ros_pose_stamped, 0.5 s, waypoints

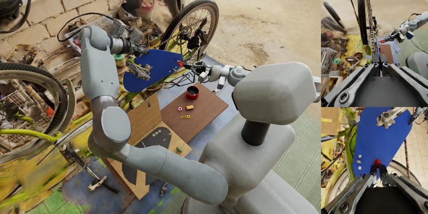R 505 -211 613, 87 49 1, -1 -1 100, 7. L 563 -24 775, -1 -77 -64, -100 3 -2, 3. Camera -18 423 1436, 41 -36 -84, -67 -74 0
right_pose: {position: {x: 0.5053, y: -0.2107, z: 0.6127}, orientation: {x: 0.355, y: 0.606, z: 0.614, w: 0.360}}
right_gripper: {position: 0.0070}
left_pose: {position: {x: 0.5631, y: -0.0242, z: 0.7751}, orientation: {x: 0.629, y: -0.651, z: 0.301, w: 0.299}}
left_gripper: {position: 0.0032}

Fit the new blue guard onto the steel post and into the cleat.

right_pose: {position: {x: 0.5071, y: -0.2069, z: 0.6136}, orientation: {x: 0.355, y: 0.606, z: 0.615, w: 0.360}}
right_gripper: {position: 0.0000}
left_pose: {position: {x: 0.5629, y: -0.0243, z: 0.7752}, orientation: {x: 0.629, y: -0.651, z: 0.301, w: 0.299}}
left_gripper: {position: 0.0000}
